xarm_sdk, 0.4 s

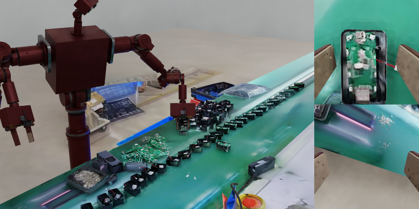R 487 -414 228, 46 3 -89, 57 -78 27, 74. L 413 472 39, 24 -15 -96, -53 -85 0, 56. Base. Head 44 51. Camera 1854 -699 854, -77 53 -34, 57 82 0
right.set_servo_cartesian([487.4, -413.6, 227.7, 163.2, -22.3, 42.5])
right.set_gripper_position(850)
left.set_servo_cartesian([413.3, 472.1, 38.7, 179.9, -16.3, -32.2])
left.set_gripper_position(645)
base.move(0.0, 0.0, 0.0)
head.move(44.3, 51.4)

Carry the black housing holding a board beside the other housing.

right.set_servo_cartesian([487.8, -413.0, 227.7, 163.2, -22.3, 42.6])
left.set_servo_cartesian([406.6, 476.0, 30.0, 180.2, -25.6, -32.0])
left.set_gripper_position(345)
base.move(0.0, 0.0, 0.3)
